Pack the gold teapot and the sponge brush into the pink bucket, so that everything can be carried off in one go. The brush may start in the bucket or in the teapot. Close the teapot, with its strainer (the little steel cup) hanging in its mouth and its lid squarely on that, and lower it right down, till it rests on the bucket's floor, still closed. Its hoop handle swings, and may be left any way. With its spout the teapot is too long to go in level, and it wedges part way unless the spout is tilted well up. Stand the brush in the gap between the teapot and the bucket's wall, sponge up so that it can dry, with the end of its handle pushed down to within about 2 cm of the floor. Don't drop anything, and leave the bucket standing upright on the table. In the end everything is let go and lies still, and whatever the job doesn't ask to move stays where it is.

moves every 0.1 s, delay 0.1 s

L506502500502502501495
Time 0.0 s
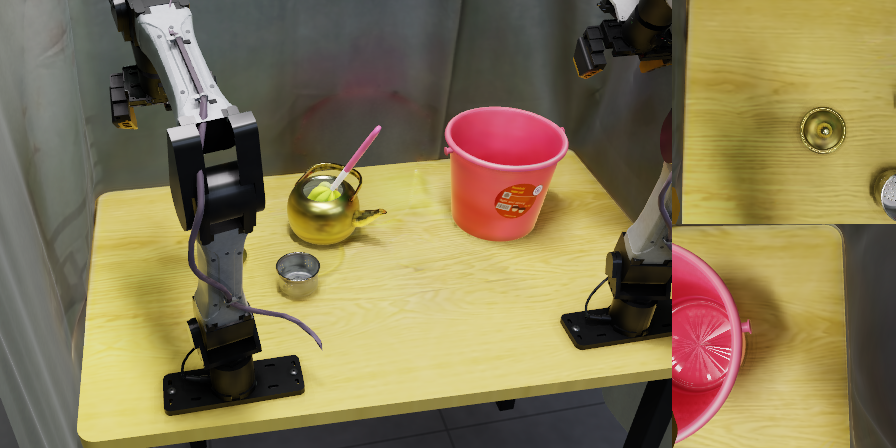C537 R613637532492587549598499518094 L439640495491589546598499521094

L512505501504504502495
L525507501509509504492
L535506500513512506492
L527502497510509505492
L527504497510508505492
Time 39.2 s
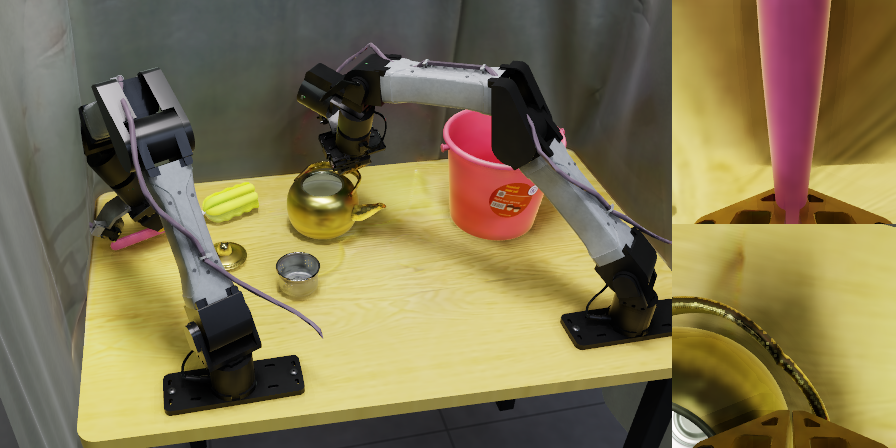C537 R505690539493589545592488538000 L425709520537591521451500587002

R508512501497499496500
R509511501497499496500
R508506499498499496500
R506500497498499497500
R504495497498491497500
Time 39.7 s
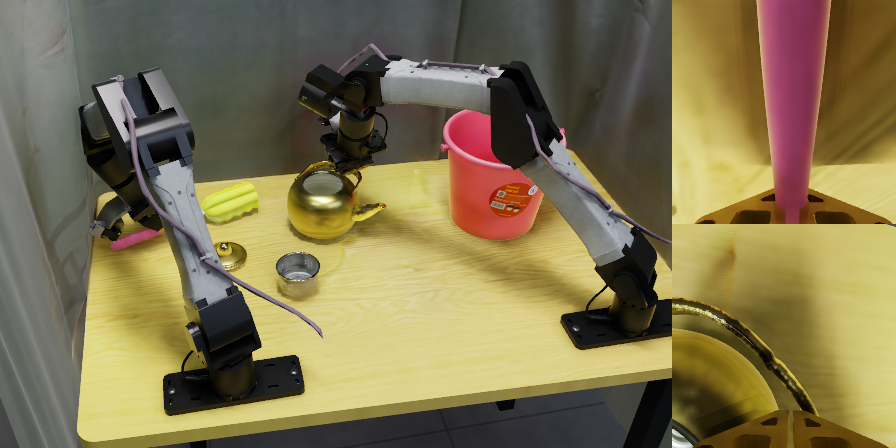C537 R507692540495590544591487538000 L425709520537591521451500587002

R502490499499483499500
R501488500499476500500
R503487498498473500500
R503486496498471499500
R501486495499470500500
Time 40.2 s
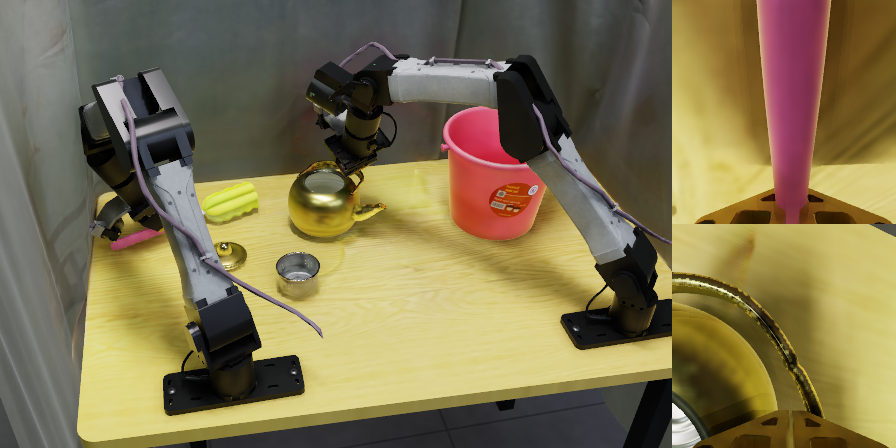C537 R507692540488591541581486557000 L425709520537591521451500587002

R499485493500469501500
R499485492500469501500
R498485491500469501500
R497484490500469502500
R496484488500469502500
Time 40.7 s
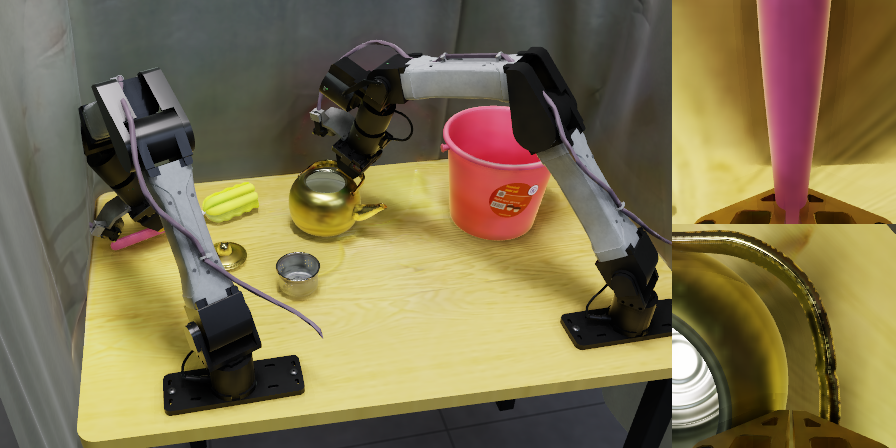C537 R506693539476592532555486582000 L425709520537591521451500587002

R496484486500469503500
R495484485500469503500
R495484483499469503500
R495485481499469503500
R493485477499468503500
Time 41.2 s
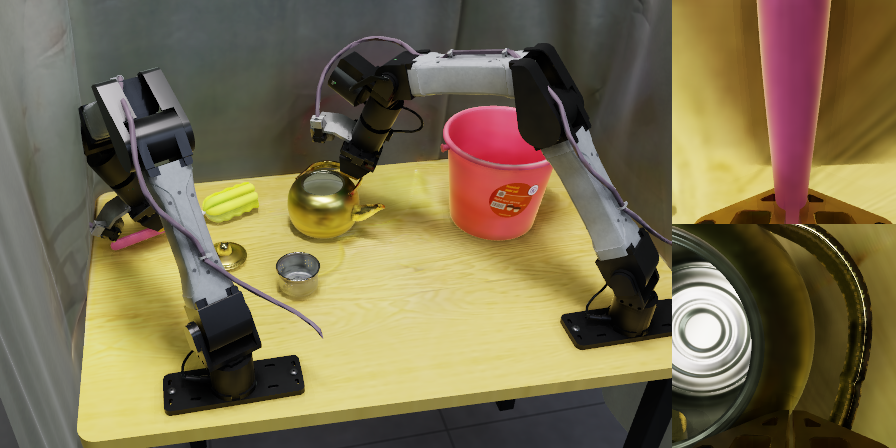C537 R505692537467592522524486596000 L425709520537591521451500587002

R492485473498467504500
R492485471498467504500
R490485467497466505500
R488485465497466505500
R488485463496465505500
